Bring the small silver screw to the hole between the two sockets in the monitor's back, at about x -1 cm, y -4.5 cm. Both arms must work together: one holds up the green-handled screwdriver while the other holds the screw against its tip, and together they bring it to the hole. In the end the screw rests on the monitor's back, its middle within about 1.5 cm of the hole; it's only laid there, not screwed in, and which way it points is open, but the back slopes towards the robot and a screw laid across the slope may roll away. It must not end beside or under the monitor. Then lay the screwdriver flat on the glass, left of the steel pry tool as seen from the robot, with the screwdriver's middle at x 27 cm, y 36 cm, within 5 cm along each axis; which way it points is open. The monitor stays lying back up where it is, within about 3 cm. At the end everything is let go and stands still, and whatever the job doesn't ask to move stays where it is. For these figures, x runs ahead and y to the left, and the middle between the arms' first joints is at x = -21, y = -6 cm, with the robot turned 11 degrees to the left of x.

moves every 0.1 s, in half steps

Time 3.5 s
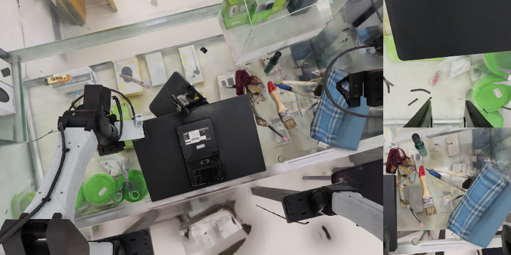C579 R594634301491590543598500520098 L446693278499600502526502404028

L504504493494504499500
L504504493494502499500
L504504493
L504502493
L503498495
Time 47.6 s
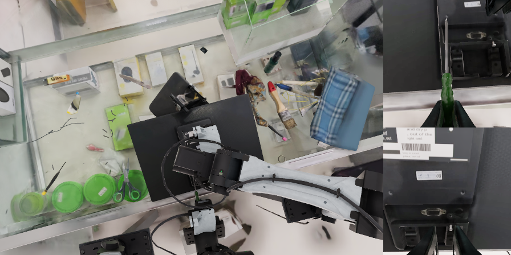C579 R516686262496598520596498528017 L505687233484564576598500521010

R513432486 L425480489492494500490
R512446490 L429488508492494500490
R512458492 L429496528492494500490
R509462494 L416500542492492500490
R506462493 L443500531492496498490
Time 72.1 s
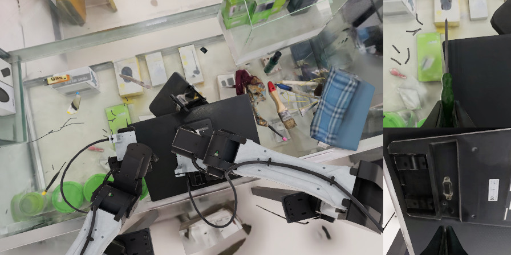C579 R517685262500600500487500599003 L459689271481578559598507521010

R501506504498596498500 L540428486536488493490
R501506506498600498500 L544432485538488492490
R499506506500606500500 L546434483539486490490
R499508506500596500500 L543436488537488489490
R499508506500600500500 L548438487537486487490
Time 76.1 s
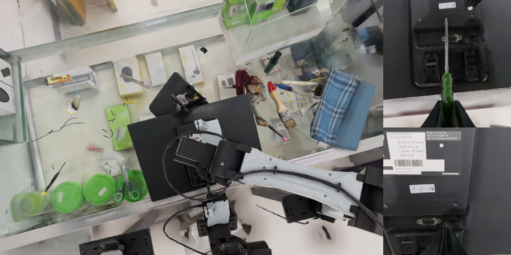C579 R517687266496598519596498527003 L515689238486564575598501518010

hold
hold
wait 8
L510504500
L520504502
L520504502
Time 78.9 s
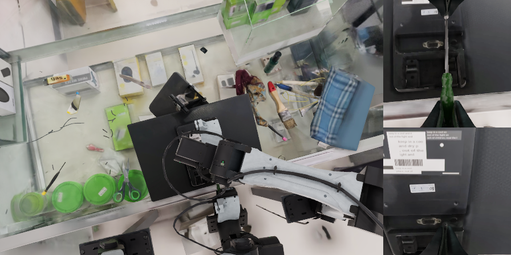C579 R517687266496598519596499527003 L521687240486564575598499519010

L498512502
L498512502
L496512501
L496510501
L496506499
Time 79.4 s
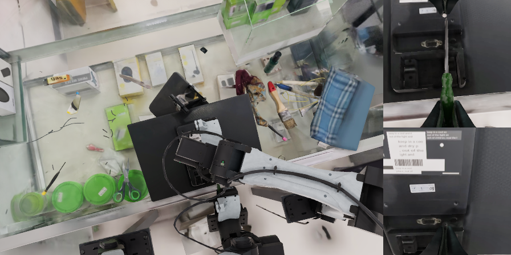C579 R517687266496598519596499527003 L522688241486564575598500518010

L496504499
L496502499
hold
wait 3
R500508500 L500506500
R500516500 L500512502
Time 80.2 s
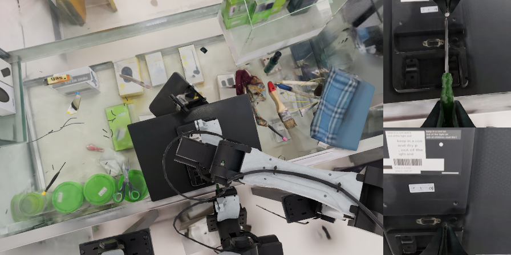C579 R517687266497598519596498527003 L521689241485564575598501518010

R498522500 L500520502
R493524503 L502524502
R489524504 L504524501
R489528504 L504524501
R491530504 L504522501
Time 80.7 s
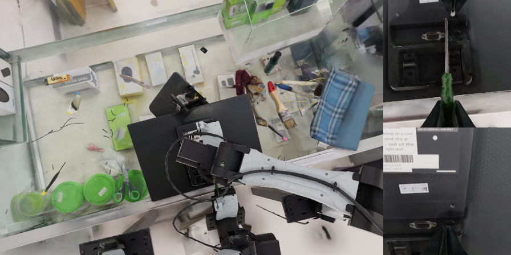C579 R518691266497598519596498527003 L521694241485564575598502518010

R491532502 L504522501
R489526504 L504516501
R489524504 L504514501
R489526504 L504514501
R493530503 L504514501
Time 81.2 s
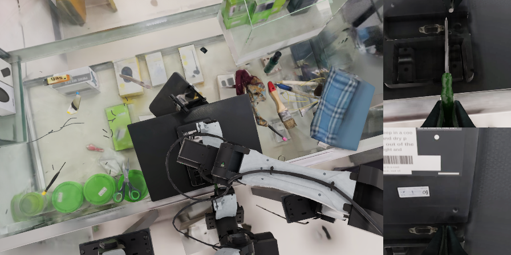C579 R517693266495598519596499527003 L521697241485564575598501518010

R494532501 L504516501
R493532503 L502512500
R493530505 L502508500
R493526505 L502504500
R495524503
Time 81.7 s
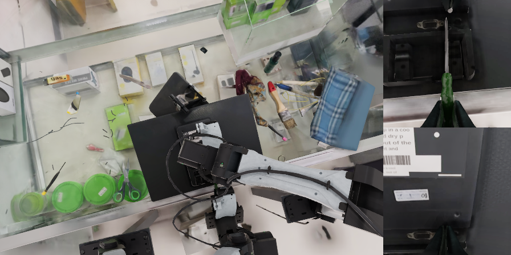C579 R517694266495598519596500527003 L521698241485564575598501518010

R495520503
R497520504
R497520504
R497520504
R498516502
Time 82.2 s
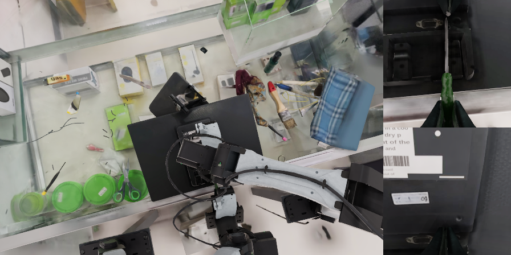C579 R517696266496598519596499527003 L521699241485564575598501518010

R498510502
R498506502
R498506502
R498506502
R498506502
R498506502
R498506502
R498506502
R498506502
R498506502
R498506502
R500502500
R500500500
R500500500500500500515
R500500500500500500515
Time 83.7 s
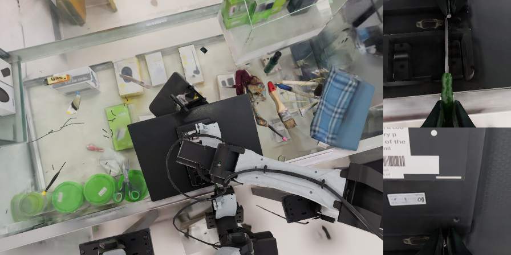C579 R518696266498598520596497527012 L521699241485564575598501518010

R498500500500500500510
R490500498
R488500498
R488500498
R488500498
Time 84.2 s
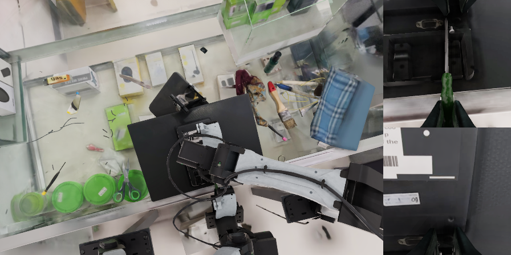C579 R518696266499598520596496527017 L521699241485564575598501518010

R489500496
R488500498
R489500496
R489500496
R489500496
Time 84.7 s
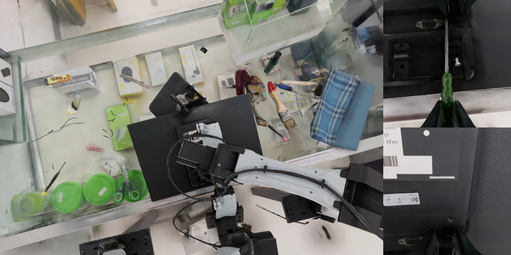C579 R518696266499598520596496527017 L521699241485564575598501518010

R489500496
R488500498497500505500
R488500498
R489500496
R488500498
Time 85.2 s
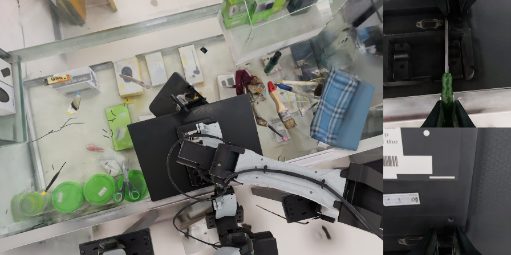C579 R518696266499598520596496527017 L521699241485564575598501518010

R488500498
R488500498
R488500498
R488500498
R497488495 L500486488
R504478491 L500474478
R507478487490500500500 L475462474
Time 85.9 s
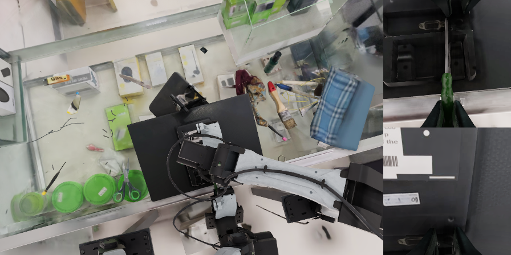C579 R518696266498598519596496527017 L520698240484564575598503519010

R510478482485500495500 L450452473
R509476484485500495500 L449456479
R509478484484500491500 L438452483
R514480482480500488500 L434456484
R518482483478500485500 L422458482
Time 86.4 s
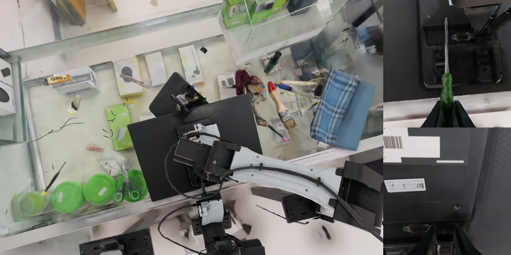C579 R518696263502599510596495527017 L510691238484564575598502519010

R517482485482500486500 L418458491
R519482486484500489500 L416462501
R517480487488500489500 L415468507
R514482491491500494500 L416476522
R511486494495500497500 L417482534
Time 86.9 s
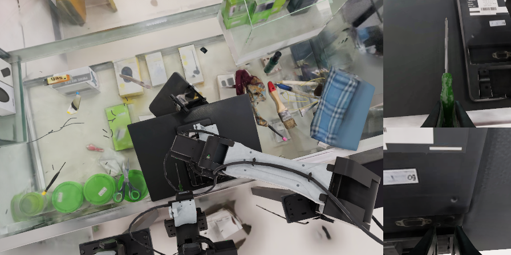C579 R519696261508600503596492527017 L493684239484564575598500520010

R511488496 L423488539
R511490498 L432490541500506500490
R511494498 L438490544500508500490
R511496498 L442492543500510500490
R511498498 L448492543500510498490
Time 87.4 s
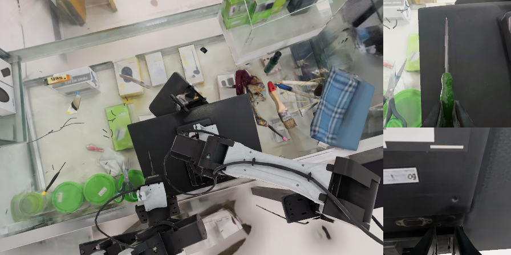C579 R519697261508600502596492527017 L475683248481565574597502524010

R511500498 L457494538502512498490
R511498498 L468494534502514498490
R511498498 L479494530502514498490
R511500498 L493494525503514496490
R511502498 L498494522503512495490
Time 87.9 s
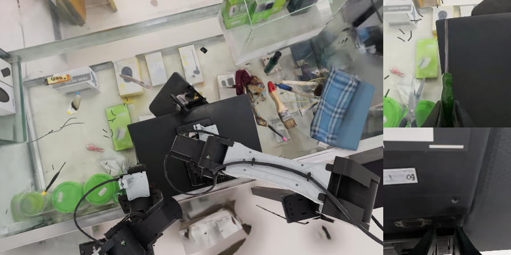C579 R519697261508600502596492527017 L466683253481566573597504522010

R513502498 L500494518503510495490
R513504497 L498492518504508493490
R513504497 L501492516506508493490
R513506497 L501492516506508493490
R513506497 L501492515506506491490
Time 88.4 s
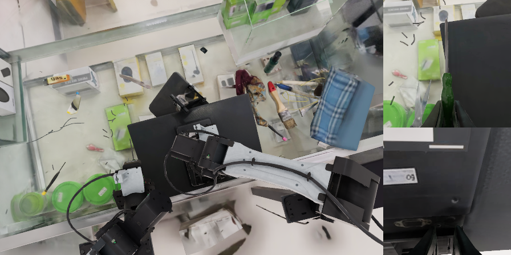C579 R519697261508600502596492527017 L463683256481567572598505520010

R513508498 L501490516508506491490
R513508498 L505490513508506491490
R513506498 L510490512508506491490
R513506498 L514490511508504491490
R513506498 L513490509508504491490
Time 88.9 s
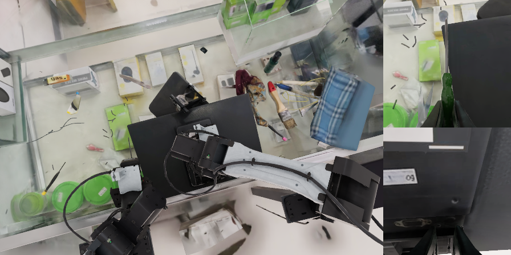C579 R519697261507600502596492527017 L462683256482567572598506519010

R513506498 L513490509508502491490
R513506498 L513490509508502491490
R513506498 L511492508508502491490
R513506498 L507494506506500493490
R513506498 L504496503
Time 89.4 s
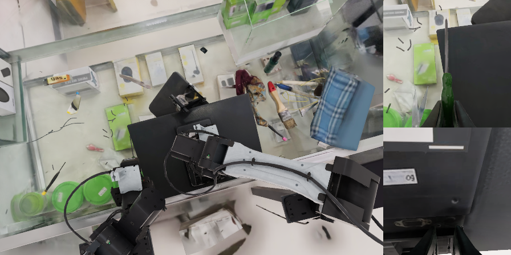C579 R519697261507600502596492527017 L463682257485565574598502518010

R513506498
R513506498
R513506498
R513506498
R513506498
R508494502
R503482505
R504484511
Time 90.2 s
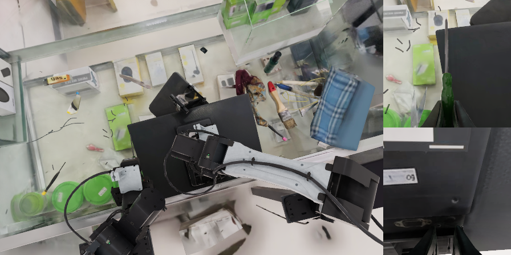C579 R519697261508600501596492527017 L463682258486565575598501518010

R503486517
R506486520
R504492519
R505496517
R505500515
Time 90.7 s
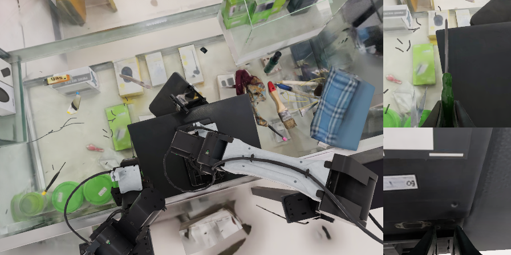C579 R519697262508600499596493528017 L463682258486565575598501518010

R505504513
R507504514
R507504514
R507504514
R507504514
R507504514
R507504514
R508504512
R508504512505502497500
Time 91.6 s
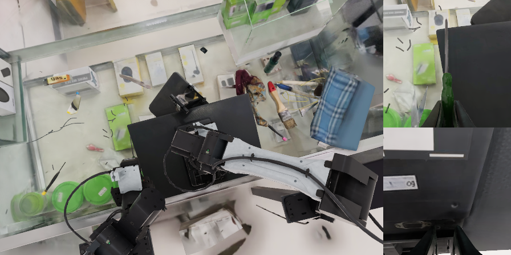C579 R519697262508600499596493528017 L463682257485565574598501518010

R508504512505502497500
R508504512505502497500
R508504512505502497500
R508504512505502497500
R506504511505502497500
R506504511505502497500
R508504512505502497500
R503492513505502497500
R502478513505502497500
R500480520505502497500
R501482525
R499484524
R498486518
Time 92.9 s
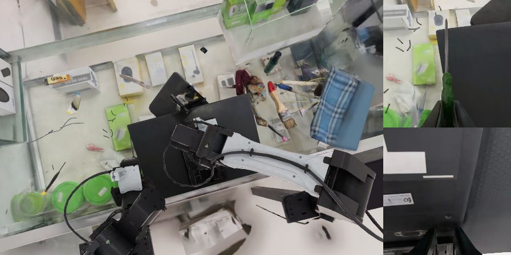C579 R519696265509600499596492527017 L463682258485565574598501518010

R498492512
R498496508
R499502506
R499506506
R499506506
R499506506
R499506506
R499506506
R499506506
R499506506
R499506506
R499506506
R499506506
R499506506
R499506506
R499506506
R499506506
R502492502
R506478501
R516478499
R525476499
R525476499
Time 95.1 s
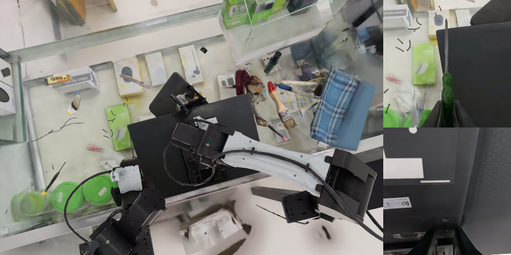C579 R520696266508600500596492527017 L463682258485565574598501518010

R523480499
R517486495
R514490493
R514494493
R514498493
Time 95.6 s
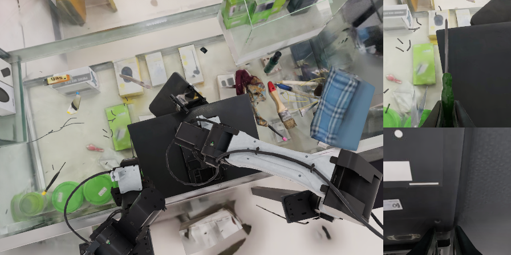C579 R521696267507600501596493527017 L463682258485565574598501518010

R514502493
R514504493
R516510493
R516508491499498494500
R518508491499498494500
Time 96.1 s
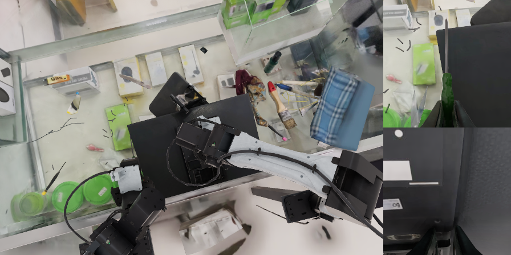C579 R521696267506600502596494527017 L463682258485565574598501518010

R518508491498498491500
R518508491498498491500
R518508491498500491500
R518508491498500491500
R518508491498500491500
R518508491498498491500
R518508491498498491500
R518508491498500491500
R518508491498500491500
R518508491498500491500
R518508491498500491500
R514494491498500491500
R508480491498498491500
R512478482499500494500
R516476471
R521478466
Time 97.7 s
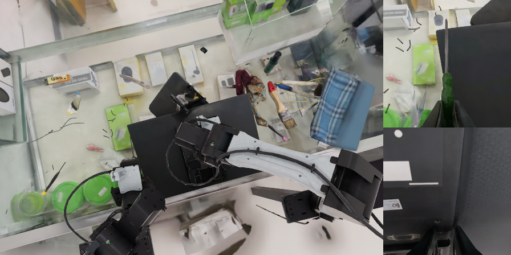C579 R521696266507600501596493527017 L463682258485565574598501518010

R526482462
R521486466
R512488472
R507490477
R507494477
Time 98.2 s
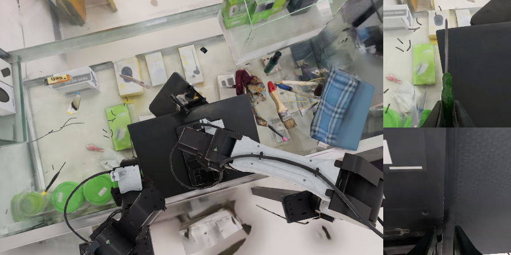C579 R524696265508600503596491526017 L463682258485565574598501518010

R507500477
R507504477
R507508477
R507512477
R509512475495498495500
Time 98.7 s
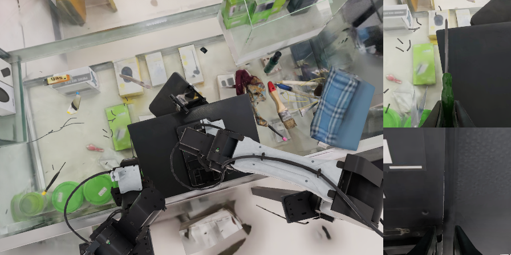C579 R524696265507600503596492526017 L463682258485565574598501518010

R509510475495498495500
R509510475495498495500
R509510475495498495500
R509510475495498495500
R509510475495498495500
R509510475495498495500
R509510475493498494500
R509510475493498494500
R509510475495498495500
R509510475495498495500
R509510475493498494500
R509510475493500494500
R504498482493498494500
R498486489493498494500
R489478494495498495500
R478470496
R465472493
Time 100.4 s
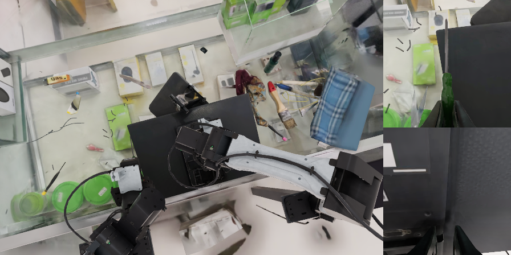C579 R522696265511599502596489527017 L463682258485565574598501518010

R457472489
R464476486
R475480483
R479484481
R482490480
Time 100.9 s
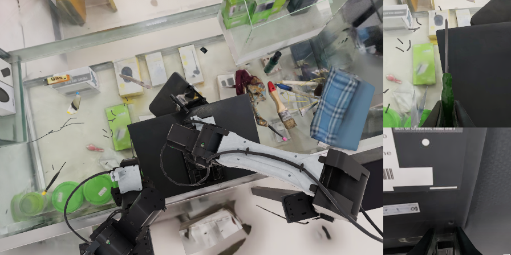C579 R518696267511599503596489527017 L463682258485565574598501518010

R482494480
R484498478
R484502478495500505500
R484506478495500505500
R484512478495500505500
R484512478495500505500
R484512478495500505500
R484510478495500505500
R484510478495500505500
R484510478495500505500
R486510479495500505500
R484510478495500505500
R484510478495500505500
R484510478495500505500
R484510478495500505500
R484510478495500505500
R484510478495500505500
R484510478495500505500
R489494485494494509500
R493478493493490515500
R500466482490480518500
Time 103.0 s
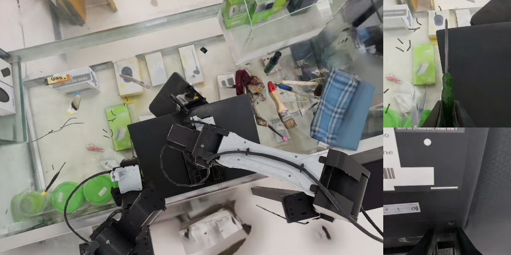C579 R518696267510599503595490529017 L463682258485565574598501518010

R502456470490470520500
R507454446491460516500
R509452424491454513500
R510452410493450513500
R508454400494446511500
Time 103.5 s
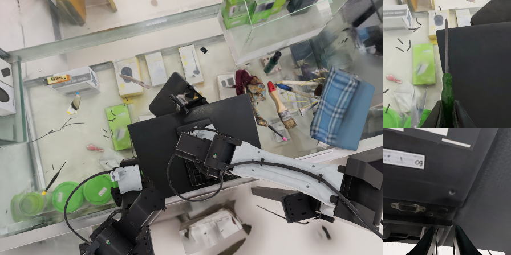C579 R522694260506600502587494549017 L463682258485565574598501518010

R508458410492452511500
R505460425492460509500
R503464447492428509500
R502466462491392506500
R500468469491360506500
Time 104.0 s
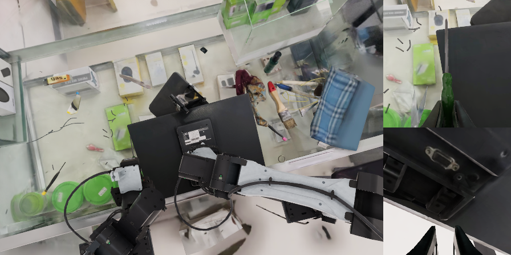C579 R523693252505600502560495580017 L463682258485565574598501518010

R499468473491344506500
R499468473491336506500
R497466473491330506500
R497466473491328506500
R497466475491328506500
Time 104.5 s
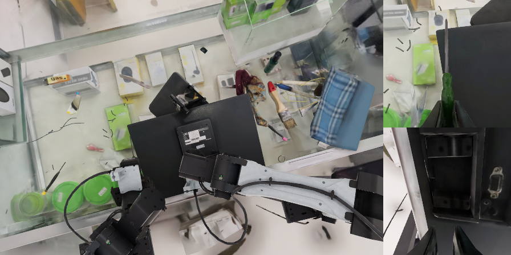C579 R524693252505600503470499595017 L463682258485565574598501518010

R497466475491326506500
R497466473491326506500
R497466473491326506500
R499466473491326506500
R503470464491364506500
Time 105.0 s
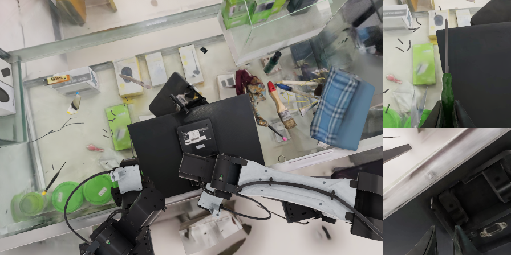C579 R523693253504600503404503528017 L463682258485565574598501518010

R505474454493402507500
R510480441493426505500
R512486433493438505500
R510492439493450507500
R508496449493462507500
